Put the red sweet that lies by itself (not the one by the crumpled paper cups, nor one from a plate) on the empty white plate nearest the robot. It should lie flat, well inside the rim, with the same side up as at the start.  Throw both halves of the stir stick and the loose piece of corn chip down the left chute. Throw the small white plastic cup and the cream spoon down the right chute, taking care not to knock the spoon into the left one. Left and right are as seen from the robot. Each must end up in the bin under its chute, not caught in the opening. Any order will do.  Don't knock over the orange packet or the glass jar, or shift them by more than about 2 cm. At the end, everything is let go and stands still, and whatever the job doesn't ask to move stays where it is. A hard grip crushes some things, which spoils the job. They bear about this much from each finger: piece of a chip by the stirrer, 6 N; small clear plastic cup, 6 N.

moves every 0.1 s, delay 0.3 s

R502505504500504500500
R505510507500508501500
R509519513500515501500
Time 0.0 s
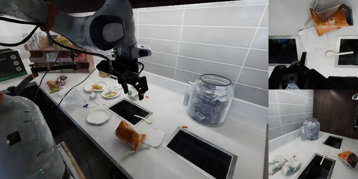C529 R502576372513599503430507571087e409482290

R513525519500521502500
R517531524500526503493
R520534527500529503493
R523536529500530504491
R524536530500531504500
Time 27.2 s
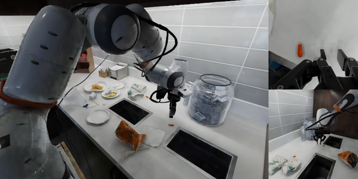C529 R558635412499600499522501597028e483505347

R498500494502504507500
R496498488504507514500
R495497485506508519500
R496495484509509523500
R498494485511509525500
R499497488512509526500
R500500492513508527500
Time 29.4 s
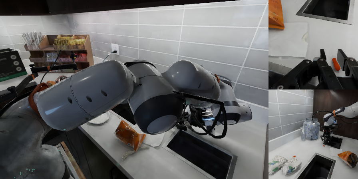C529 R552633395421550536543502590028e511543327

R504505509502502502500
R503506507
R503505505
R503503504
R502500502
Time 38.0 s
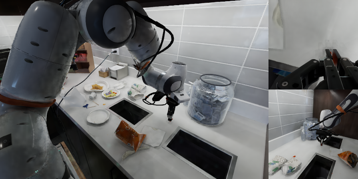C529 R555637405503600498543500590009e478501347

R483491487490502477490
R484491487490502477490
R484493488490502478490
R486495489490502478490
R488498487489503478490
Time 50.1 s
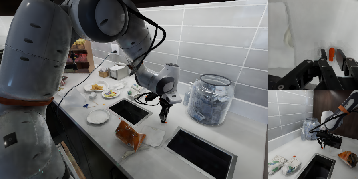C529 R545639404498600499549502587025e476499347

R502510502
R502507502
R502507502
R502507502
R501506501
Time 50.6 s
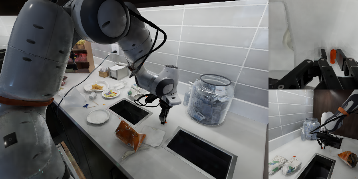C529 R545641404498600499549502587025e476500347

R500500500500500500500
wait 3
R500501500
R501502501501501499500
R501502501501501499474
R501502501501501499474
R500502500500500499478
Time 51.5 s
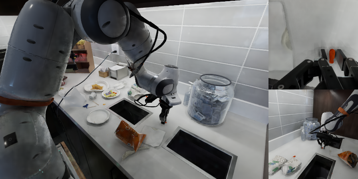C529 R545641404499600499550501587025e476500347

R500502500500500499488
R499502499500500500490
R499502499500500500490
R499502499500500500490
hold
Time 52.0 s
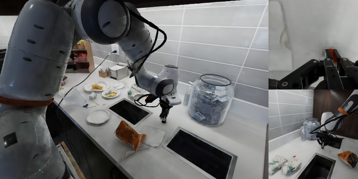C529 R546641405499600500550500587009e475499347

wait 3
R499502499
R499502499
R499502499
R499502499
R499502499
R499502499
R499502499
R499502499
R499502499
R499502499
R498494499
R496487498
R490474496500499500490
R485462493500498500490
R471451487500494500490
R457445480499491500490
R439447471499485501490
R426452465499481501490
R415460464499478501490
R410466466499477500490
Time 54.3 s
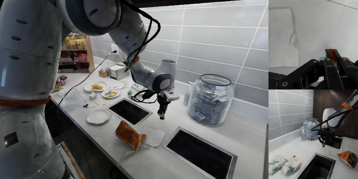C529 R539630403500600501546499589009e468492342

R407474476499477499490
R408479486500478498490
R410487498500479498490
R414492506501480498490
R418497514501482498490
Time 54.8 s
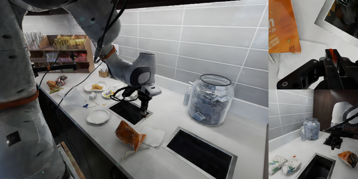C529 R511622397498600500525501597009e452481331

R421501520501485499490
R423504524501486499490
R424505527501487499490
R428510528501488499490
R432515529501490499490
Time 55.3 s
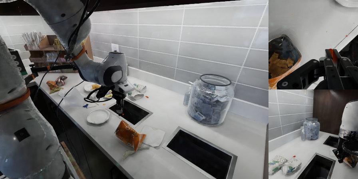C529 R475623403499600499500501600009e439478327

R443520527500492500490
R453523525500494500490
R466520523499495500490
R475517522499497500490
R486510517
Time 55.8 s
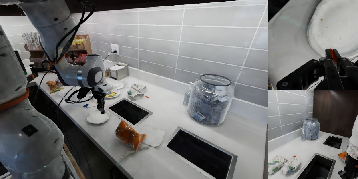C529 R451628411500600500488499599009e437479331

R494505513
R499500510
R501498508
R502497508
R502497507
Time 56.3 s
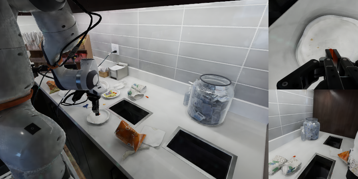C529 R443633415499600499486500599009e439481339

R501498505
R501499503
hold
hold
R501500498
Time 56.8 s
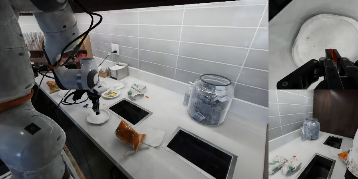C529 R443633417500600501485499599009e440482340

R501499498
R501499498
hold
hold
hold
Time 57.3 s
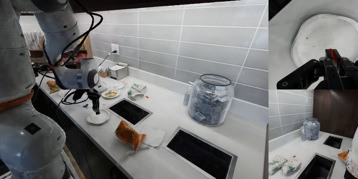C529 R443633417500600500485500599009e440482340

hold
hold
hold
R500508500
R500516501
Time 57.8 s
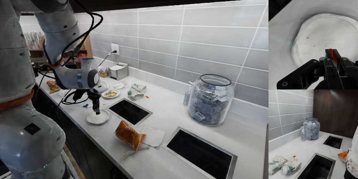C529 R443633417500600499485500599009e440482340

R500518501
R500518502
R501515504
R500512506
R500509506
R500508506
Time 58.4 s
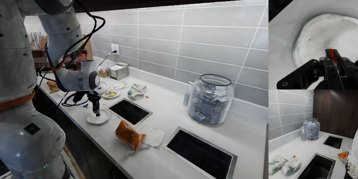C529 R443636416500600498485502599009e441483342

R500507505
R499506505
R499505505
R499505505
R499505505502500500514
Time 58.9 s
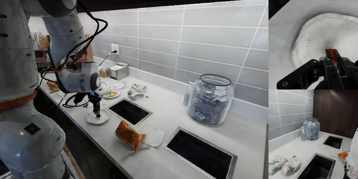C529 R443638416500600498485502599009e443484344

R499505504502500500512
R498503502501500500512
R498502501
hold
hold
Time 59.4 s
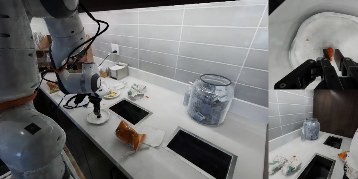C529 R444639417500600499485501599020e443484345

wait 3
R499488502
R498477503500499501500
R491466515499497506500
R484457523497495511500
R479463535496492518507
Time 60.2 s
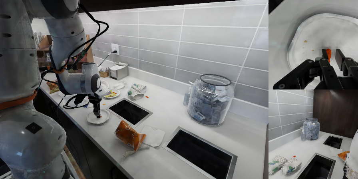C529 R443639418500600500485500599022e443485345

R475473544495490522507
R471490546494489525507
R467505547493488526500
R464518542493488524500
R463525538493488522500
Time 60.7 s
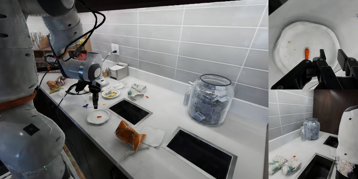C529 R436627431484599496478500598029e443486346

R466524529495490518500
R470519523496492515500
R478510514497494511500
R485502508498496508500
R490496504499497506500
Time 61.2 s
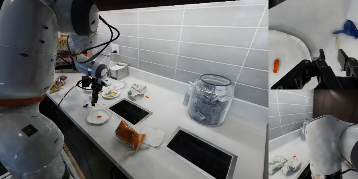C529 R426635443466593486466501594030e451495359

R492493502500498505500
R493492500500498504500
R493493499500498504500
R494494499500498504500
R497495499
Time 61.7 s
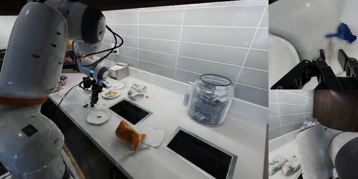C529 R424637445462591485464501593030e454500364

R499497499
R501498499
hold
hold
hold
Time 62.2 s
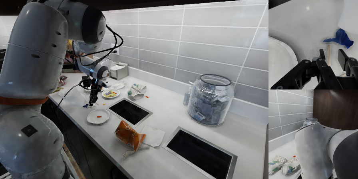C529 R423635445459590484462500593030e454500364

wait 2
R500504499499501499500
R499507499
R499510499
R499512499499502499500
R499513500
R500513501500503499500
R501513503501503498500
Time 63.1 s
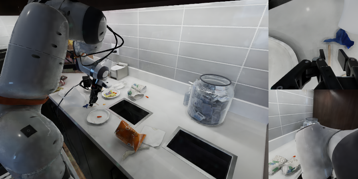C529 R422636444459589483462500593030e455500364

R502514504501503498500
R502515504501502498500
R502515503501502498500
R502513504501502498500
R502510504501502497500
